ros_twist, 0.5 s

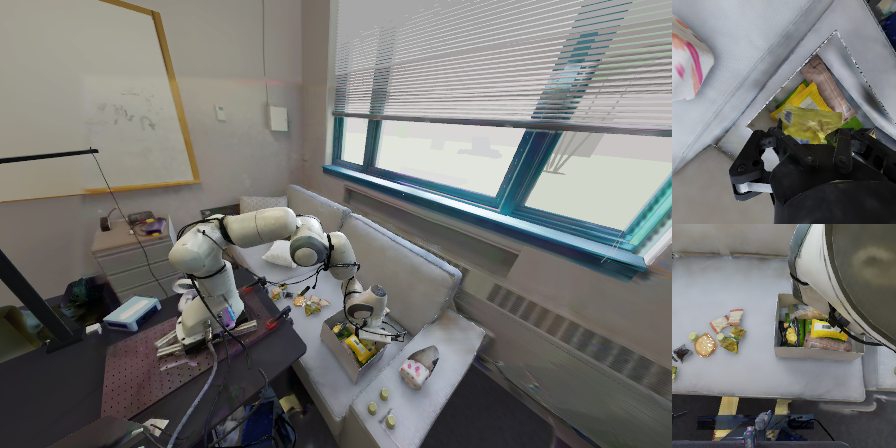R 503 -366 123, -1 0 -100, -64 77 1, 69. Camera -73 -677 1075, 62 64 -45, 74 -67 6

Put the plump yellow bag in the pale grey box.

twist: {linear: {x: 0.001, y: -0.001, z: -0.032}, angular: {x: 0.00, y: 0.00, z: 0.00}}
gripper: {position: 0.069}
